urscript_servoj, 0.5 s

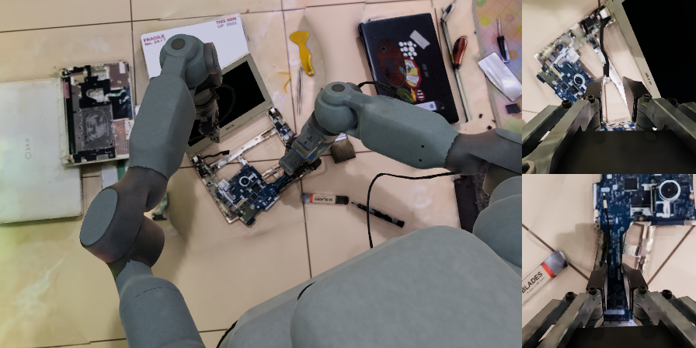R joints -46 59 -21 75 -25 -1 -62, 306 -95 23, -15 40 -91, 94 34 0, 18. L joints 12 -85 38 -45 -151 -14 -86, 449 29 110, -29 0 -96, 89 -37 -27, 21. Camera 138 70 1356, 15 -7 -99, -44 -90 0
servoj([-0.8073, 1.0225, -0.3628, 1.3142, -0.4428, -0.0189, -1.0860]) # right
rq_move(210) # right
servoj([0.2172, -1.4749, 0.6605, -0.7802, -2.6334, -0.2495, -1.4969]) # left
rq_move(202) # left

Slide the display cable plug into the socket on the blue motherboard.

rq_move(255) # right
servoj([0.2197, -1.4877, 0.6567, -0.7615, -2.6380, -0.2495, -1.4990]) # left
rq_move(200) # left
